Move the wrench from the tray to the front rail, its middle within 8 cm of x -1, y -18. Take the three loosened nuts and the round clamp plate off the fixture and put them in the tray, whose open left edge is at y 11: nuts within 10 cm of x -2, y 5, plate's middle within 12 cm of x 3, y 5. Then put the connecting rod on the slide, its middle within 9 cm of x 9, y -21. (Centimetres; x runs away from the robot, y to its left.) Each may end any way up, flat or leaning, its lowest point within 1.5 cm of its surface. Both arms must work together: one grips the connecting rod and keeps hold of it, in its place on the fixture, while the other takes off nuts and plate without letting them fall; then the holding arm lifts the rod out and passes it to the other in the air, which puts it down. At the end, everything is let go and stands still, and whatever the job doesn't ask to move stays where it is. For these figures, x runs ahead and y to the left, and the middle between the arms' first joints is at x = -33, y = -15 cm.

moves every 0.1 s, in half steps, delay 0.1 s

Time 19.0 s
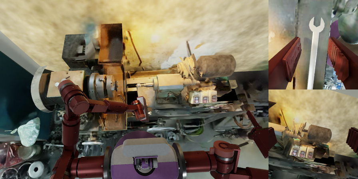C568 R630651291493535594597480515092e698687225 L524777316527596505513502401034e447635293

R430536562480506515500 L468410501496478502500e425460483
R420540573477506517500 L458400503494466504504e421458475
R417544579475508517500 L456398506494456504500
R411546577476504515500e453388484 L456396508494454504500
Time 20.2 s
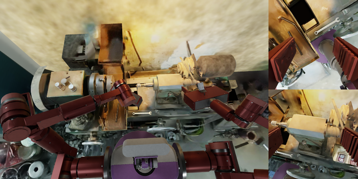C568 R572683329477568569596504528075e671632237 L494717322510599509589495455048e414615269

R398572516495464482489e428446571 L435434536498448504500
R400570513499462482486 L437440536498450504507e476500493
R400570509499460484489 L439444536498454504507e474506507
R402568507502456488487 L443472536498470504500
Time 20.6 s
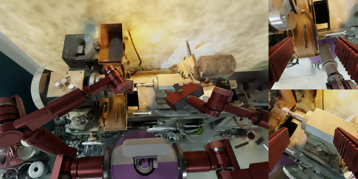C568 R550698332468573561584492553056e657622253 L480704329502600509600498493054e409614266

R402566505504452490490 L449496536500482502500
R406564501506450494488 L463506529500492500500e459522533
R410562499506448498490 L473512523e453528542
R414558497506446502490 L486510510
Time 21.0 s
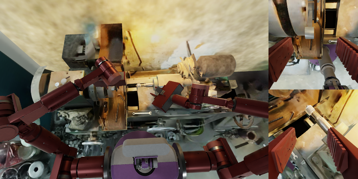C568 R529711333452573549558484580039e647623273 L471702336500600509600500505055e404616270

R420552495508444504492 L496502502
R430548492508450506492e497562596 Le483514519
R440542494506458506494e497568588 Le481516523
R460528495504470504500
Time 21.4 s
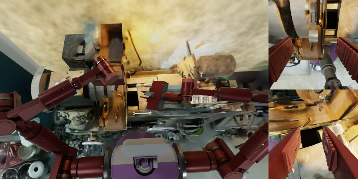C568 R512722332434569531522478595026e646634294 L469703337500600509600500504055e400619273

R474520497500482502500
R488510498500492500500
R496502498 Le488512514
Le490510512
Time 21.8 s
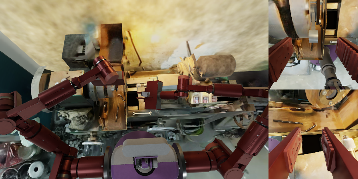C568 R507725332430567524511477597025e646642303 L469703337500600509600500504055e399619274

hold
hold
hold
R482502511500496502500 L498518502500500500492
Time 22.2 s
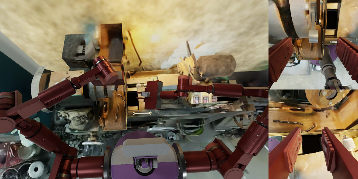C568 R507725332430567524511477597025e645643304 L469703337500600509600500504055e398620275

R465504519502492504500 L496538502500500500492
R439508532504488504493 L498540502500500500491
R417510541506482504493 L498536502500500500493
R417512539506482506500 L498532502500500500493
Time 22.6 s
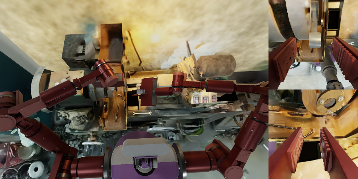C568 R497725337427565520504474597020e640648311 L469709337500600509600500504044e397621277

R421514537504484506500 L500526502500500500495
R439522524502492502500 L500514502
R456526510498498502500 Le492508510
R470520505 L500500500500498500460e492508510
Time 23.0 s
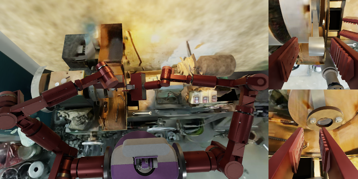C568 R483728344423562515496472596019e629659322 L469714338500600509600500504040e397622278

R478518503 L502500500500500500460
R490510502 L502500500500500500482
L500500500500500500484
L500500500500500500484
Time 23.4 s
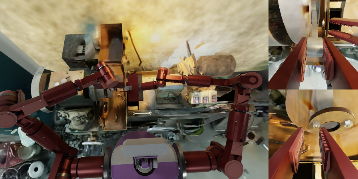C568 R479732344423562514495472596019e625662324 L469714338500600509600500505016e396623279

L500500500500500500484
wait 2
Re506526510
Re513554520
Re513564522
Re511570522
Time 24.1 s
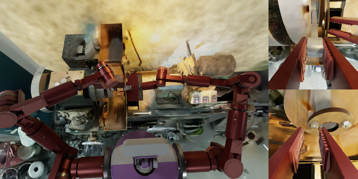C568 R478731344423562514495472596019e627667326 L469714338500600509600500505016e396623279

Re511580522
R502500506e509588522
R502498508e507594520
R502494510e505598518
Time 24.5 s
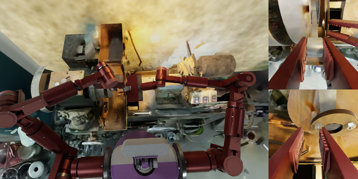C568 R478732343423562514494472596019e628679329 L469714338500600509600500505016e396623279

R506500512e501600516
R506502510e496602512
R504498510e494586508
R504500510
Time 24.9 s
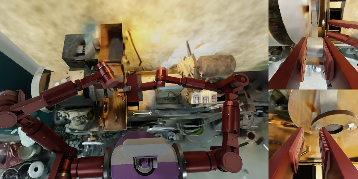C568 R478732343423562513494472596019e628692332 L469714338500600509600500505016e396623279

R506498510
R504498508
R502498506
hold
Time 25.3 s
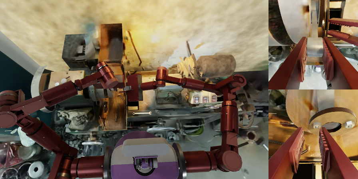C568 R478731344423562514495472596019e628697332 L469714338500600509600500505016e396623279

hold
hold
hold
hold
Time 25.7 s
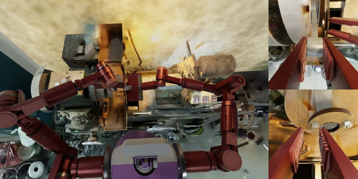C568 R478732344423562514495472596019e627699332 L469714338500600509600500505016e396623279

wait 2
R492504506
R486508512
R484510509
R486510502
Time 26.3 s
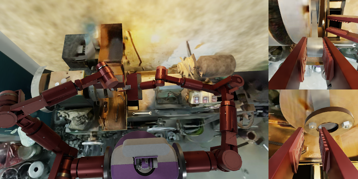C568 R477732346423562515495472596019e626699332 L469714338500600509600500505016e396623279

R492506500
hold
hold
hold
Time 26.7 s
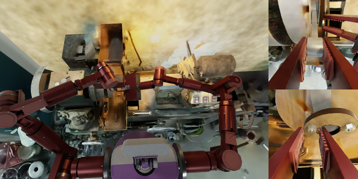C568 R475733346423562515495472596019e624700333 L469714338500600509600500505016e396623279

R496502500
R494506502
R494504502
R496502500
R498502500500500500481
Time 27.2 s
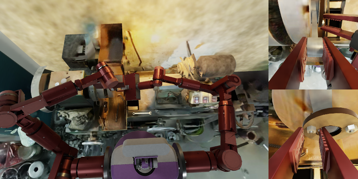C568 R474734346423562515495472596019e624701333 L469714338500600509600500505016e396623279

R500502500500500500481
R500500500500500500491
R500500500500500500491
R500500500500500500491
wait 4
R502500502506500500491
R502500504510500500491
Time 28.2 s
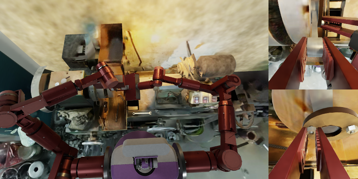C568 R474734346423562515496471596009e624700333 L469714338500600509600500505016e396623279

R502500504512500500491
R504500504512498500491
R504500504512498500491
R502500504512500500491
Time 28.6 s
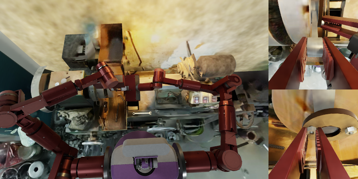C568 R474734346422560519496464593009e624699333 L469714338500600509600500505016e396623279

R502500504516500501491
R504500504520498501491
R504500506520498499491
R504500504514500500491
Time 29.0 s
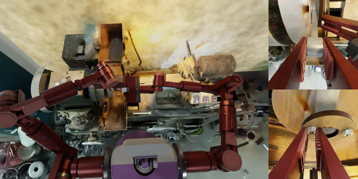C568 R474734347421556526495454588009e625698333 L469714338500600509600500505016e396623279

R504500504520500501491
R504500506530500501491
R502500504532500501491
R502500502532500501491
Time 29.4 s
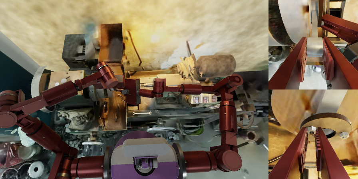C568 R474734347421550535496439579009e626698332 L469714338500600509600500505016e396623279

R502500502520500499491
hold
R504502504
R502502502
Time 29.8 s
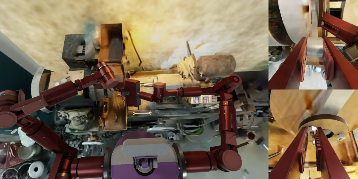C568 R474734347420545540497430572009e625699333 L469714338500600509600500505016e396623279

R502500502
R504500504
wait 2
R500500500484500497491
R500500498466500497491
R502500498460502497491
R502500500462502497491
R502502498462502499491
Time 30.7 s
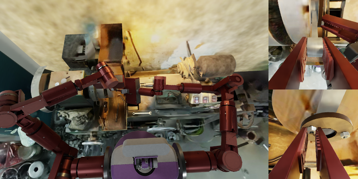C568 R474734347422555529494448585009e625697332 L469714338500600509600500505016e396623279

R502502500460502499491
R502502498460502497491
R502504496460500497491
R502502496460500499491
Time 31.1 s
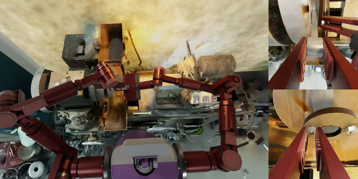C568 R474734346423562512494474596009e624700333 L469714338500600509600500505016e396623279

R502502496460502497491
R502500498460502497491
R502500496460500497491
R502502498460500497491
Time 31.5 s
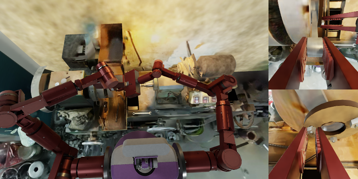C568 R474734346424564493494504600009e620705333 L469714338500600509600500505016e396623279

R502500498460502497491
R502500500494502500491
R502502504528500501491
R504500506540498501491
